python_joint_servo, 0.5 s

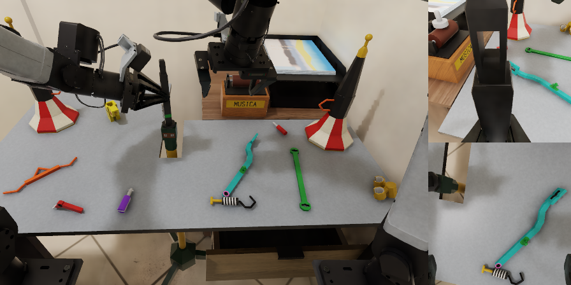R joints 43 101 99 -70 5 30, 297 -53 202, 28 15 -95, 22 -97 -8, 98. L joints -13 92 48 7 55 31, 344 91 158, 27 -90 -34, -96 -28 0, 16. Camera -166 -14 465, 75 -2 -66, -1 -100 3
right.servo_j([0.751, 1.764, 1.722, -1.217, 0.090, 0.528])
right.gripper.move(0.098)
left.servo_j([-0.223, 1.603, 0.840, 0.130, 0.967, 0.543])
left.gripper.move(0.016)

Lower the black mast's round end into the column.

left.servo_j([-0.222, 1.607, 0.839, 0.123, 0.968, 0.544])
left.gripper.move(0.037)
